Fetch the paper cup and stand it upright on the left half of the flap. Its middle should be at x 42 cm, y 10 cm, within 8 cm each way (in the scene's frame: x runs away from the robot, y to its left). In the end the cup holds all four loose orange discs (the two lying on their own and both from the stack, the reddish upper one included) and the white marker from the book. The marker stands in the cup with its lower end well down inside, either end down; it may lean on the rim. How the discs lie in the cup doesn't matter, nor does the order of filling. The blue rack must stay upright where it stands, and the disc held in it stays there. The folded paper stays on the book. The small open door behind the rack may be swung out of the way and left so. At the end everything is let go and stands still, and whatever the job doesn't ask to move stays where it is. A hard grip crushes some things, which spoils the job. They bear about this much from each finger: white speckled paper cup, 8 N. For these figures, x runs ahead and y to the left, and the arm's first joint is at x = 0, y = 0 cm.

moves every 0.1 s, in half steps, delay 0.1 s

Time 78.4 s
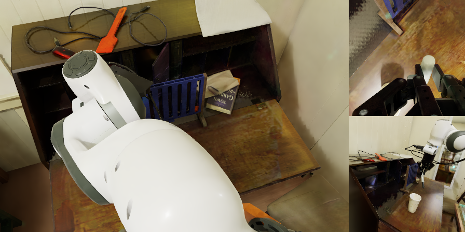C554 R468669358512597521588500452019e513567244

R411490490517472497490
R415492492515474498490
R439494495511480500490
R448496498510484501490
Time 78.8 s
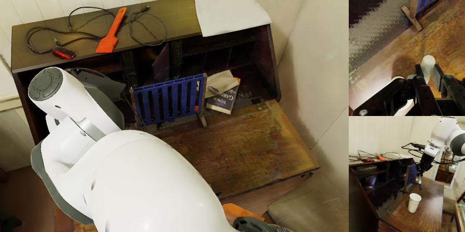C554 R453668356511594532595500467019e512567243

R455498502510486501490
R458498502508488500490
R459500500507488501490
R463500501506490503490
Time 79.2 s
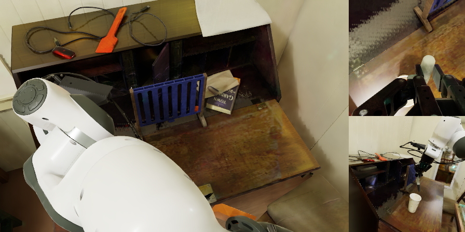C554 R448668355510592537597500475019e511567243

R469502504504492501490
R473502505504494501490
R473502505504496501490
R472504507503496503490
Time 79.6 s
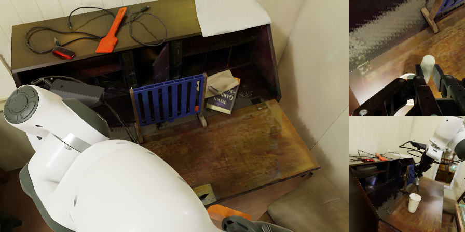C554 R444667354508591540598500479019e511567243

R473504505503496503490
R479504508
R483504509
R488506510
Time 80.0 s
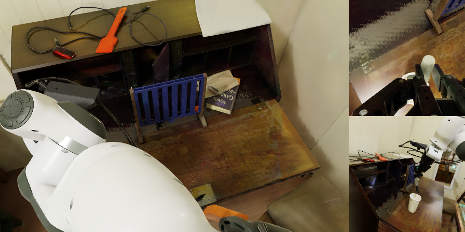C554 R443667354508591541598500481019e511567243

R489506509
R489506509
R489506509
R490504510
R495502509
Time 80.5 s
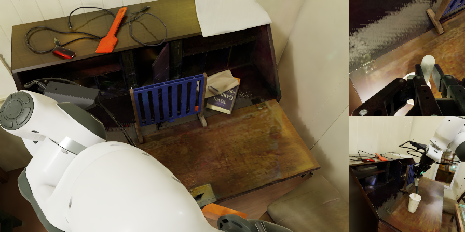C554 R442668354507591541598501481019e510567243

R496498507
R497496509
R499494507
R500496506
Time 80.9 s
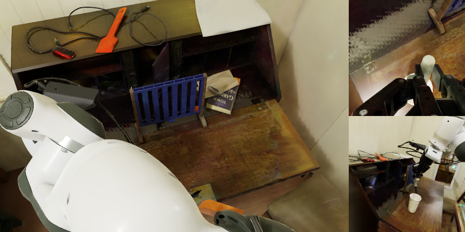C554 R441668355507591541598502481019e510566244

hold
hold
hold
hold
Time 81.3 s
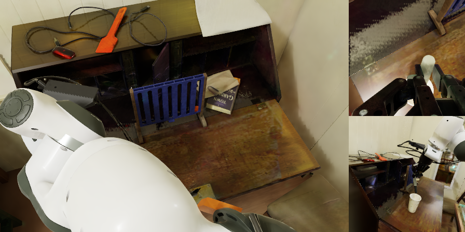C554 R441668355506591541598502480019e509566245

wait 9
R501530493
R500560489
R497582486
R494576489
R494570492
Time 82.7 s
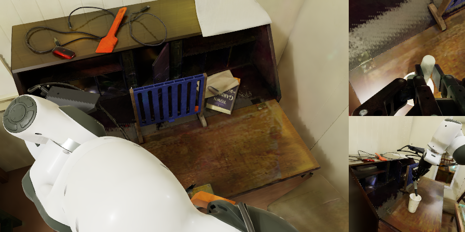C554 R441676353508592539598500481019e507566248

R494560495
R494552495
R496546493
R496538493
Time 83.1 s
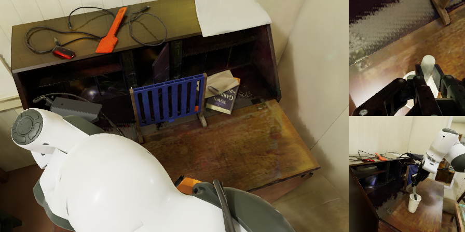C554 R441683353508592539598500481019e504566251

R496532493
R494528495
R494526495
R496524493
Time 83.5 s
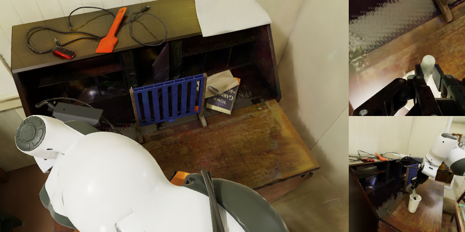C554 R441688352508592539598499481019e502566254

R496526493
R496520493
R496514493
R496510496
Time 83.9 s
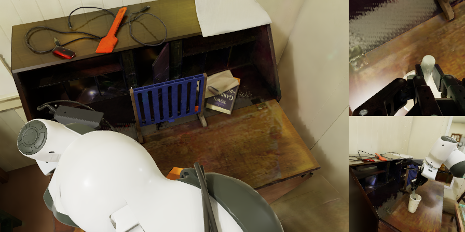C554 R441690352508592539598499480019e501566255

R496506496
R496506496
R496506496
R497506494
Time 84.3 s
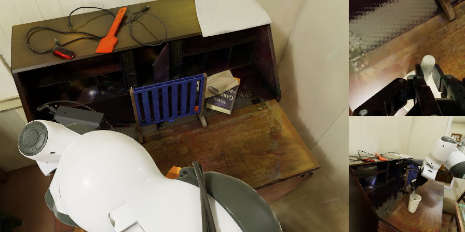C554 R440691352508591540598500481019e501566255

R500504494
hold
hold
hold
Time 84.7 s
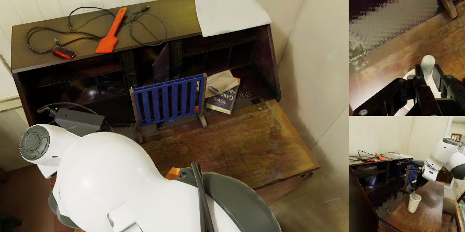C554 R440691351507591541598501481019e500566255

hold
hold
hold
hold
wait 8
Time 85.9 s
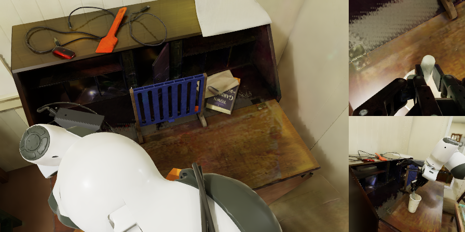C554 R440691351506591541598502481019e501566255

hold
R501500499499500499531
R501500499499500499531
R501500499499500499531
R501500499499500499523
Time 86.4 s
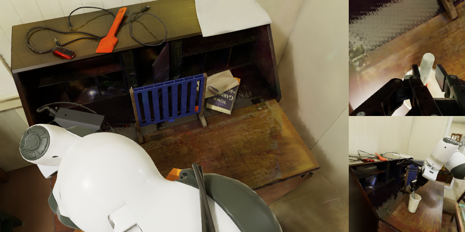C554 R440691351506591541598502481032e501566255

R501500499499500499514
R501500499499500499505
hold
hold
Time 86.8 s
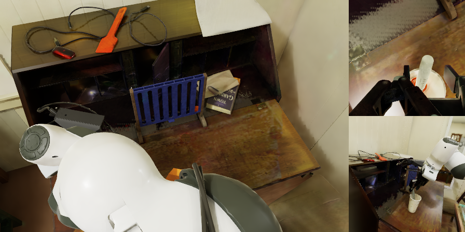C554 R440691351507591541598502481051e501566255

hold
hold
hold
hold
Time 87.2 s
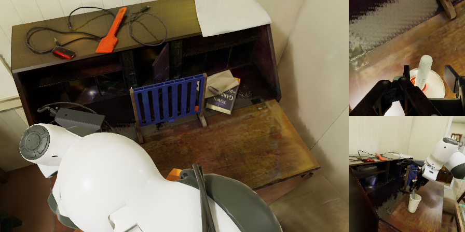C554 R440691351507591541598501481051e501566254

hold
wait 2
R498460490
R496420477
R493384469
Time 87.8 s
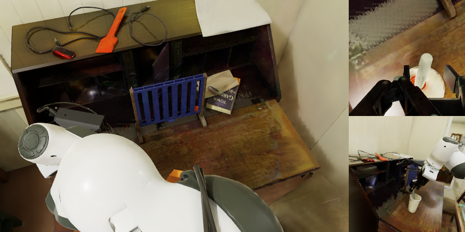C554 R440690350507592540598501481051e502566253

R493362463
R499396472
R502438483
R505478494
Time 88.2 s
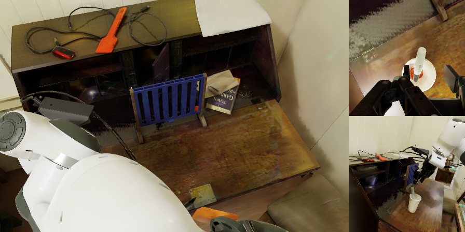C554 R439672346507591540598501481051e511567242

R504502501
R503512503
R503510503
R500506506
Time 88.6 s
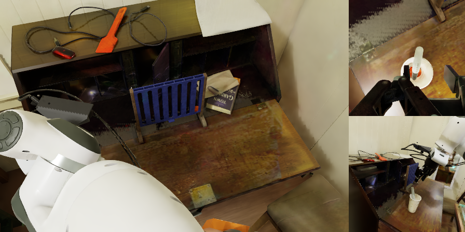C554 R439671345507591541598501481051e513567240

R499504507
R499500507
R497500506
R496498507
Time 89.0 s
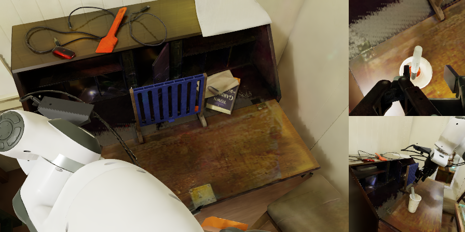C554 R440671345507591540598500481051e512567240

R495498506
R496498504
R497498506
R499498504
R499498504
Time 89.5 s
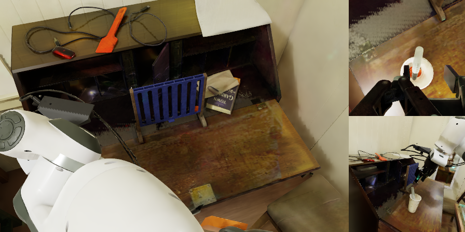C554 R439671345507591540598501481051e512567240

hold
hold
hold
hold
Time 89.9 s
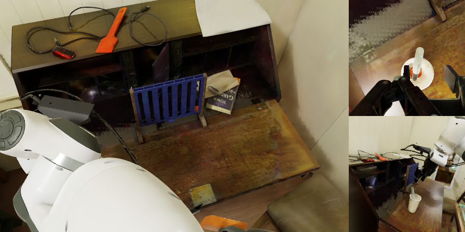C554 R439671345507591540598501481051e512567241

hold
hold
hold
hold
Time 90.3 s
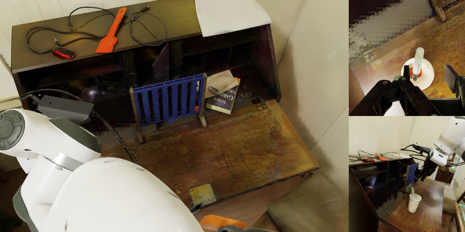C554 R439671345507591540598501481051e512567241

hold
hold
hold
hold
